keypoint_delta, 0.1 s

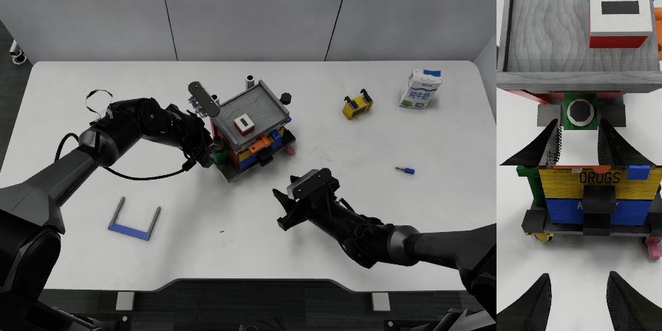R 77 744 302, -55 53 65, 78 2 63, 40. L -82 692 383, 42 86 29, 55 1 -83, 26. Camera 840, 0 90 43, 100 0 0

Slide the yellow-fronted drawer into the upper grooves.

R485519516518539469507541466 L483477463506495519494491522
